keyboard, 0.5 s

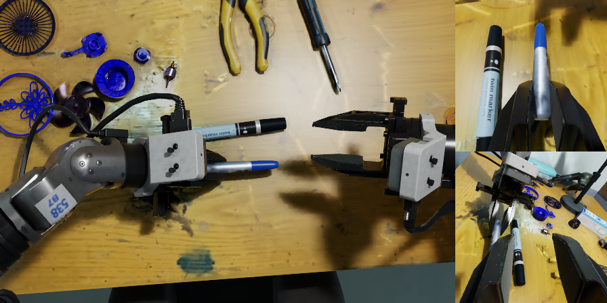R 108 588 54, -98 20 8, 0 -38 93, 31. L 1 688 32, 83 55 1, 5 -6 -100, 13. Camera 721, 2 100 7, 100 -2 0

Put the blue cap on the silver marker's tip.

R> d2 r3 L> f8 s1 i1 x13
